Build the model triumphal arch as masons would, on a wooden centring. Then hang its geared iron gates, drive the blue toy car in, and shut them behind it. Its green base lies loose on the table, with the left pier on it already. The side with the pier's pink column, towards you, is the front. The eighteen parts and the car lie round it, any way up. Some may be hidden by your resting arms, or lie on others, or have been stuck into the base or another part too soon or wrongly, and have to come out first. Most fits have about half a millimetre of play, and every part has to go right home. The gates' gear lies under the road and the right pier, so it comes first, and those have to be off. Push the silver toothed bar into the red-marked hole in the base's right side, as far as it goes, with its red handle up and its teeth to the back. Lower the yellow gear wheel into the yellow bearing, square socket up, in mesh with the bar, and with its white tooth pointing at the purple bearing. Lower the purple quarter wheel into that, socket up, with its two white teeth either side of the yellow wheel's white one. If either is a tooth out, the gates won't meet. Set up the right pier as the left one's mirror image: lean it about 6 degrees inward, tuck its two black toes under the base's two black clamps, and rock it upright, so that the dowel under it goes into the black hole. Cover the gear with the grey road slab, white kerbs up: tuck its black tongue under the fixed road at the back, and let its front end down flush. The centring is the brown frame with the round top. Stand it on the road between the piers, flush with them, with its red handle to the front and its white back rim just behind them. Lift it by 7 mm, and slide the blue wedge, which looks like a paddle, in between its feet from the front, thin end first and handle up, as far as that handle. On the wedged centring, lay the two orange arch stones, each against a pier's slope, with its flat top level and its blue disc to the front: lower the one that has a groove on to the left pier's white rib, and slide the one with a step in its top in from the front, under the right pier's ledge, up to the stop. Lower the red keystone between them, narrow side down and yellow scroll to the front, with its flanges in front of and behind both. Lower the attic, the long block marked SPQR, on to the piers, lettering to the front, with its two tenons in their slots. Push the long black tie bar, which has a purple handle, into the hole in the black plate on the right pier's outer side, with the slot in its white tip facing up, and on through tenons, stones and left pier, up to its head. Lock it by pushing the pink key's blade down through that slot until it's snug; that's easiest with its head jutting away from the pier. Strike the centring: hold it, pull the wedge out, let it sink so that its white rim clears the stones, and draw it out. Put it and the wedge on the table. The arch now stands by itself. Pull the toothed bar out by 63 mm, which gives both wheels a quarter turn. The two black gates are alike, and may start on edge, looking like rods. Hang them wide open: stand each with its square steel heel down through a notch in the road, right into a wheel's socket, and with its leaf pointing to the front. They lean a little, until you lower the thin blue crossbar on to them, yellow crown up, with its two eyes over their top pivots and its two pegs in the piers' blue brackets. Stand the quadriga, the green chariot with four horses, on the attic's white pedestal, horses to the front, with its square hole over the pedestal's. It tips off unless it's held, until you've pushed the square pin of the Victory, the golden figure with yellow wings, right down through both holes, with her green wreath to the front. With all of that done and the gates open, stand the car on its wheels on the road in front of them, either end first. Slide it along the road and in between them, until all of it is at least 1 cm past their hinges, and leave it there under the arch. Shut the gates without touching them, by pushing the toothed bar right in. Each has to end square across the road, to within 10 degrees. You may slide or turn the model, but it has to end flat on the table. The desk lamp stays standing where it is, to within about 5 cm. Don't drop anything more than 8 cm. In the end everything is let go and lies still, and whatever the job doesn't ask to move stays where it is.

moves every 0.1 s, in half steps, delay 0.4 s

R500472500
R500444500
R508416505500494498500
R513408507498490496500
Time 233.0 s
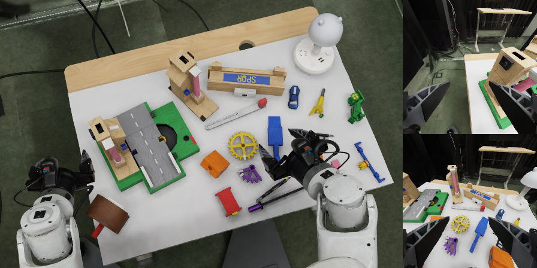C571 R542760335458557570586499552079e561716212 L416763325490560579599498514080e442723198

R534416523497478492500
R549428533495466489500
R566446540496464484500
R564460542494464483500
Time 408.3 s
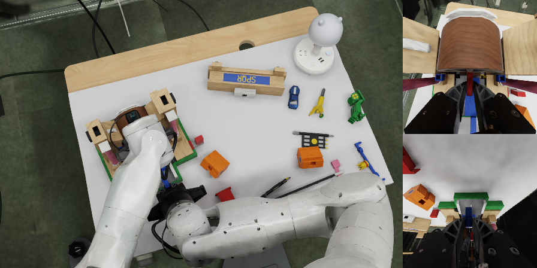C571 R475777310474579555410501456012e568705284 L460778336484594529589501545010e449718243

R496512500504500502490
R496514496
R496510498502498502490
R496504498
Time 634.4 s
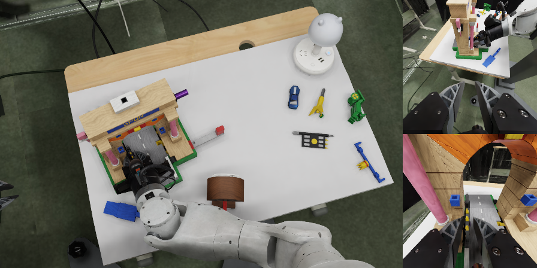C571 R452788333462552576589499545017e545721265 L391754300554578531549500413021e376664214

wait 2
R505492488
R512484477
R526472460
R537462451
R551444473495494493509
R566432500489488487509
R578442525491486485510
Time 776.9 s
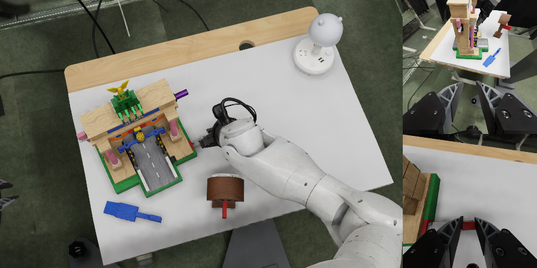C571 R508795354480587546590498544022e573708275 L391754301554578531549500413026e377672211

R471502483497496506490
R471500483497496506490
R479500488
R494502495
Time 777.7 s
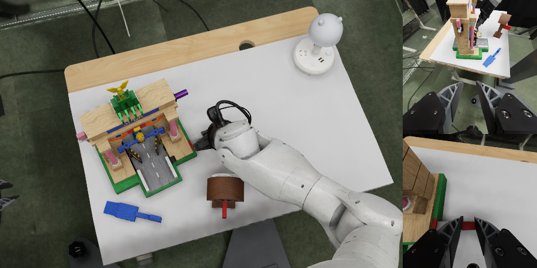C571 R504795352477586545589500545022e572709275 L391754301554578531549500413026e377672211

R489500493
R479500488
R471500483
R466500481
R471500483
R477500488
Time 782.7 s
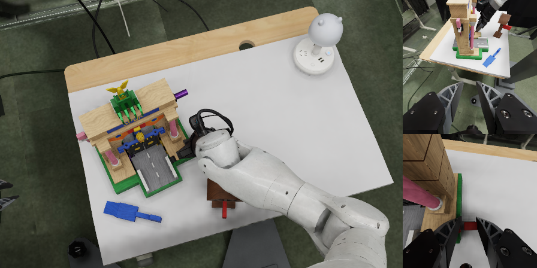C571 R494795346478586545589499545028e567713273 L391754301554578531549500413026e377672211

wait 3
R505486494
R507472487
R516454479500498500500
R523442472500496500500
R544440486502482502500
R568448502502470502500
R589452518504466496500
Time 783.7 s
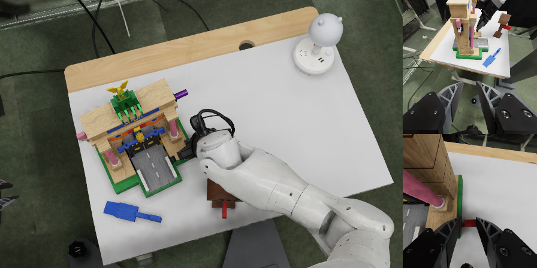C571 R495790344478586545589500545028e572711272 L391754301554578531549500413026e377672211

R588452522506466497500
R584450524506466499500
R586450524506468499500
R584448526506468499500
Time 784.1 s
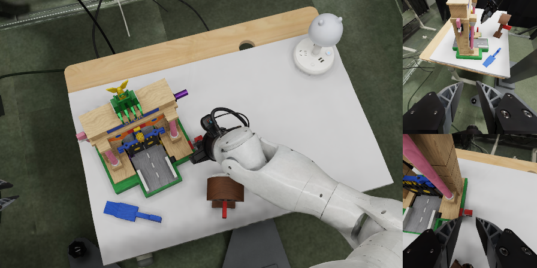C571 R501780340467586540581504559027e583703272 L391754301554578531549500413026e377672211

R582448524506466499500
R584448528506468499500
R584448528506468499500
R582448526506468499500
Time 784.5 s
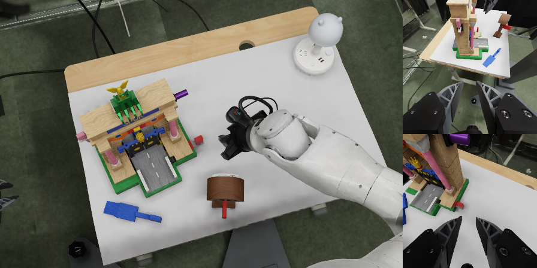C571 R514771341455584531562504578027e596687273 L391754301554578531549500413026e377672211

R580450524506468499500
R576450523506468501500
R574450523506470501500
R574448525504470500500
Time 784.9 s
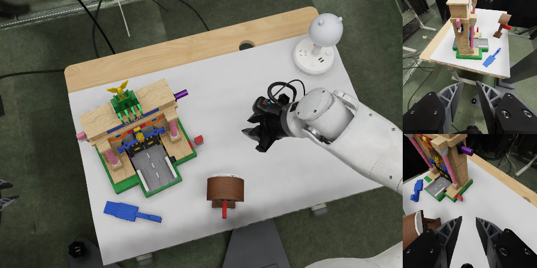C571 R527761343447582519539504592027e602675273 L391754301554578531549500413026e377672211

R572446525504468502500
R570446527506468503500
R564450522506468503500
R536468520506482503500
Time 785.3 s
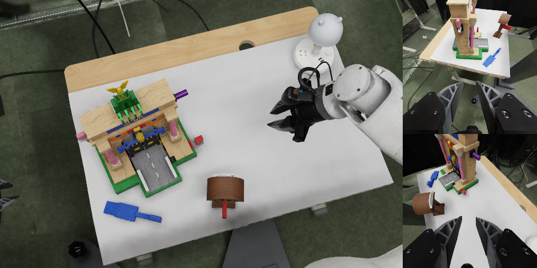C571 R541752345442581506514503599027e604669273 L391754301554578531549500413026e377672211

R508486517
R497498506
R502498504
R502498504
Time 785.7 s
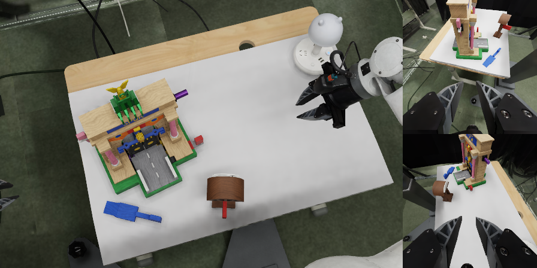C571 R554742347441580494490501600027e603669276 L391754301554578531549500413026e377672211

R502498504
R502498504
R502498504
hold
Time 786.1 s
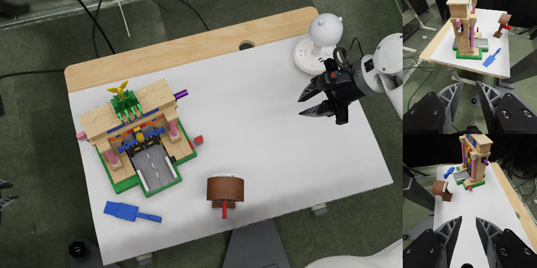C571 R554742348441580494489500599027e602669276 L391754301554578531549500413026e377672211

hold
hold
hold
hold
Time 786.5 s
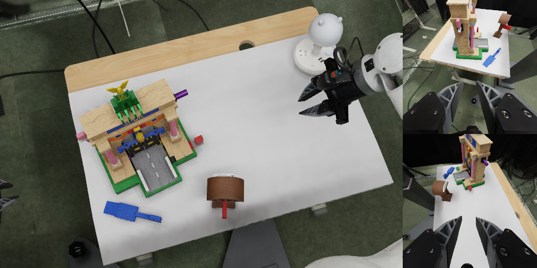C571 R555741348440580494489500599027e602669276 L391754301554578531549500413026e377672211

hold
hold
hold
hold
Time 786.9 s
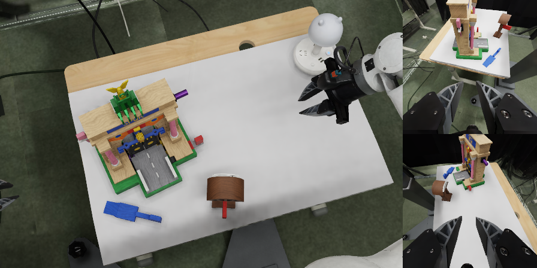C571 R555741348441580494489499599027e602669276 L391754301554578531549500413026e377672211

hold
hold
hold
hold
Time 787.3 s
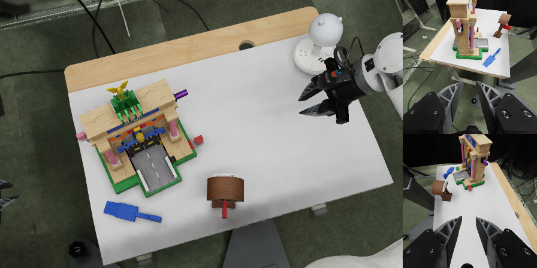C571 R555741348441580494489499599027e602669276 L391754301554578531549500413026e377672211

done
